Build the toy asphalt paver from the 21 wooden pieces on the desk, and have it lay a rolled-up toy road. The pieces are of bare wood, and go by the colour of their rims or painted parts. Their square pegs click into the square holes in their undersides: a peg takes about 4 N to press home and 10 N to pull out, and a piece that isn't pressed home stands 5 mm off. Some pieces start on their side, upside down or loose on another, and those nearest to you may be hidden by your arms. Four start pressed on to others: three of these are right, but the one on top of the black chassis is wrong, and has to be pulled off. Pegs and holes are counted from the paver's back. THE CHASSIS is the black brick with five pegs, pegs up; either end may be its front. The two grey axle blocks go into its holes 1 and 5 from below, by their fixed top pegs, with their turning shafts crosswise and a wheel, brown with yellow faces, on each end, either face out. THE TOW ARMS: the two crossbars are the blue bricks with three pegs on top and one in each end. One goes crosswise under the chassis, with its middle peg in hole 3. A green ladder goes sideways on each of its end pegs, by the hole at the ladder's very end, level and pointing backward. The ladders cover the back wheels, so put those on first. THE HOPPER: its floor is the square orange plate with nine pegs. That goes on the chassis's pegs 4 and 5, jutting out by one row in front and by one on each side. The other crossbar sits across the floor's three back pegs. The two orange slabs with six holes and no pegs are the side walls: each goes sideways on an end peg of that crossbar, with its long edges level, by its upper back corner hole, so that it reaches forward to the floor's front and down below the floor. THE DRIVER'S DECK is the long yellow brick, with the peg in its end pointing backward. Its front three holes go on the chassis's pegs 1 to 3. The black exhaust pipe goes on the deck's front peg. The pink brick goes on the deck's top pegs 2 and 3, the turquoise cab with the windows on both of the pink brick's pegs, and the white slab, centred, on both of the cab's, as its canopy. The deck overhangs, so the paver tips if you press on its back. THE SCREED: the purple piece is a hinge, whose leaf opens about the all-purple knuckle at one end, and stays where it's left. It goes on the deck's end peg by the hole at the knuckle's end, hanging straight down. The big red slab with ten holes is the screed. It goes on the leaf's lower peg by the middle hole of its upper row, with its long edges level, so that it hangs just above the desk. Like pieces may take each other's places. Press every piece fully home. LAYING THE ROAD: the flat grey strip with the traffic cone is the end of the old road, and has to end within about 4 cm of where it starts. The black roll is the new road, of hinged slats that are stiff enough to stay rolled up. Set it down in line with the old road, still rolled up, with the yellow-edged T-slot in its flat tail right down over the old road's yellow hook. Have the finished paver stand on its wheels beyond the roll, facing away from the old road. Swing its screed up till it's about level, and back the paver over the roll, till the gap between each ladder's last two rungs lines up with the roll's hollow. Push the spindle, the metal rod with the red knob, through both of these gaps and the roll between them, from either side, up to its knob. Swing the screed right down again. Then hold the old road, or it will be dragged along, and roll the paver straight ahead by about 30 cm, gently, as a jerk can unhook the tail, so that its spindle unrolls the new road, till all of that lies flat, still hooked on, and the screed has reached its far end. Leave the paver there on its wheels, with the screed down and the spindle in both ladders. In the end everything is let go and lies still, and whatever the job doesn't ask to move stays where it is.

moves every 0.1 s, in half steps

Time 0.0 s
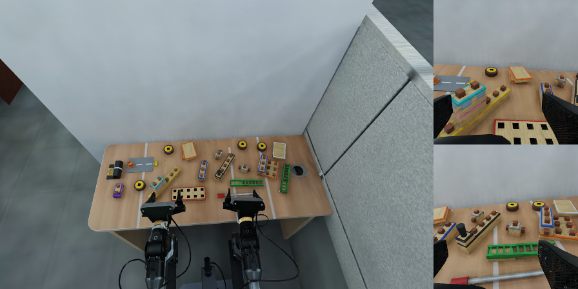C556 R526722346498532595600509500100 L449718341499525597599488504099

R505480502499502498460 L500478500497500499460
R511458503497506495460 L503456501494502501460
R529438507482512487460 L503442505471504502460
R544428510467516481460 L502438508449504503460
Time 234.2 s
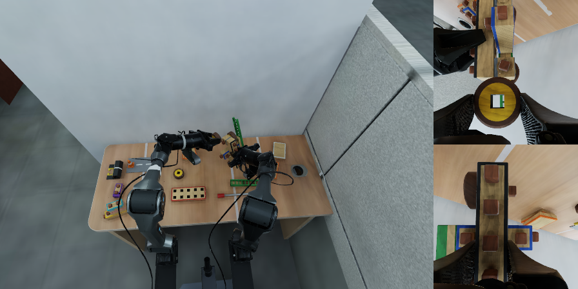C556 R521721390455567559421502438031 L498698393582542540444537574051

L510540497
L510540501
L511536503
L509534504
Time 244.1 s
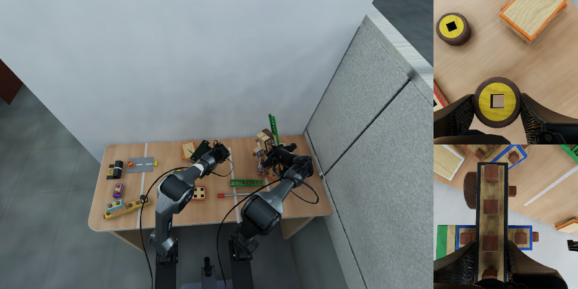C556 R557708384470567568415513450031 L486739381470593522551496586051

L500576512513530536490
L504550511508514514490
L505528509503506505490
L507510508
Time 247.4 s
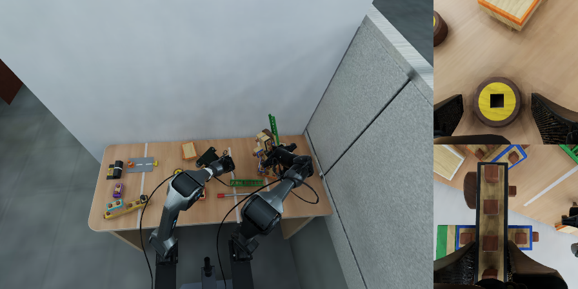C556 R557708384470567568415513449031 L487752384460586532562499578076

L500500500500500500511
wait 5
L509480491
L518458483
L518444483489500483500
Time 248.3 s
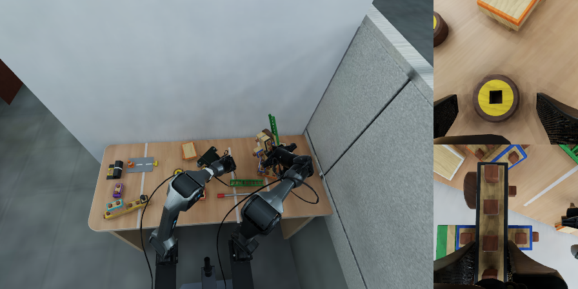C556 R557708384470567568415513449031 L488750383460586533563499578087

L513436486476500465500
L498452496463502449500
L484468504456502440500
L484482504461502446500
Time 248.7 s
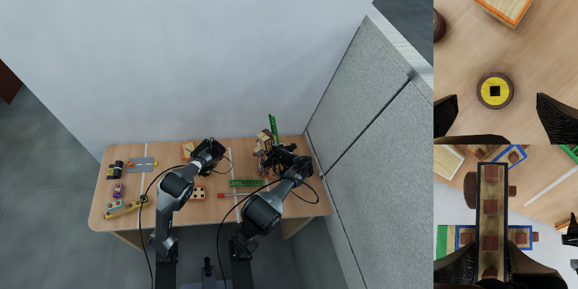C556 R557708384470567568415513449031 L488743384485598516562496578087

L490486503468504454500
L501488497480502472500
L506492494489502483500
L505498493494500494500
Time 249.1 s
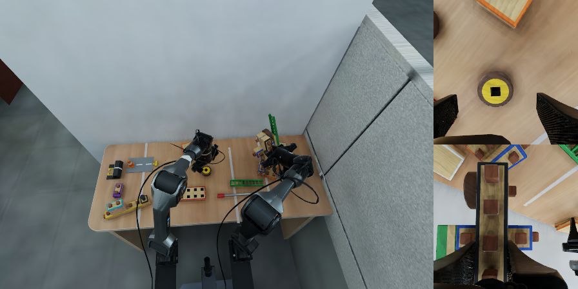C556 R557708384470567568415513449031 L486741385500600507563494578087

L503500494
L503500494
L503500494
L502500495
hold
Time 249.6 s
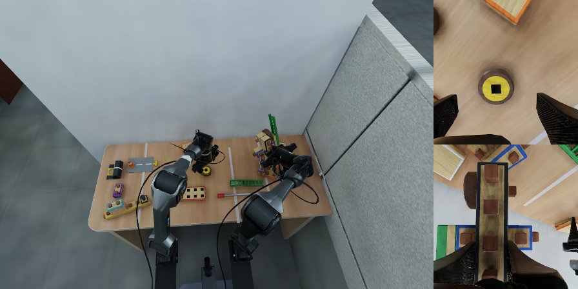C556 R557708384470567568415513449031 L487741385501600506562495578087

hold
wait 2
L500508500498502501500
L499516498496502500500
L499530498492502502500
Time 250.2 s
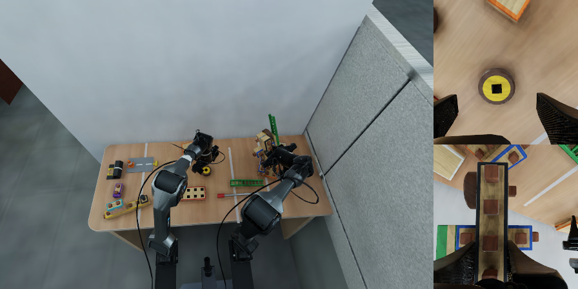C556 R557708384470567568415513449031 L487742384501600504563496578087

L499542498492502502500
L499548498495502503500
L500548500
L501544502
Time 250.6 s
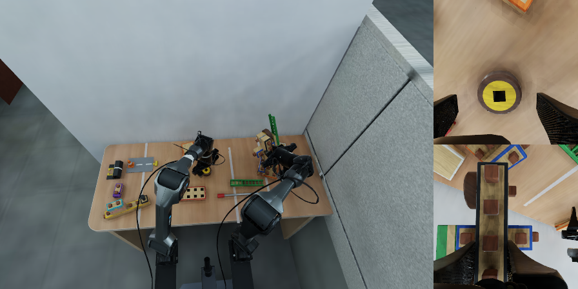C556 R557708384470567568415513449031 L486749383500600500564501577087

L499538503
L499524503
L499514503
L499508503
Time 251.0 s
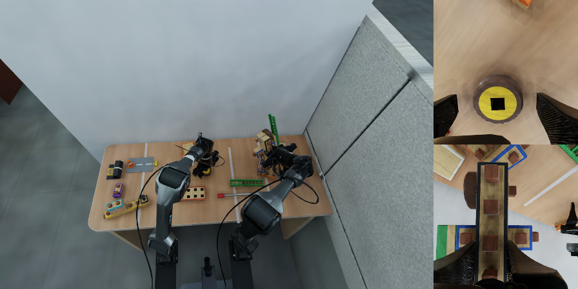C556 R557708384470567568415513449031 L487752384500600500564500577087

L499506503
L498506501
L498506501
L498506501
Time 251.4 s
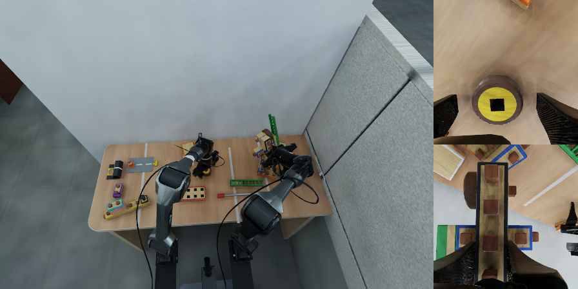C556 R557708384470567568415513449031 L487753384500600500564500577087

hold
hold
hold
hold
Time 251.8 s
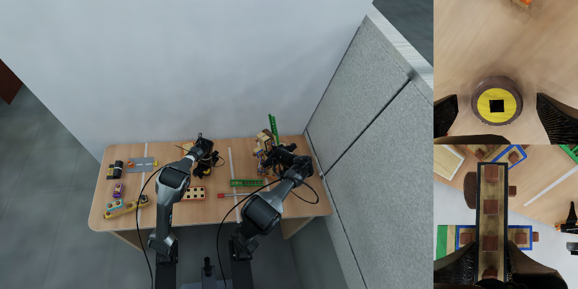C556 R557708384470567568415513449031 L487753384500600500564500577087

L500500500500500500460
L500500500500500500460
L500500500500500500460
L500500500500500500460
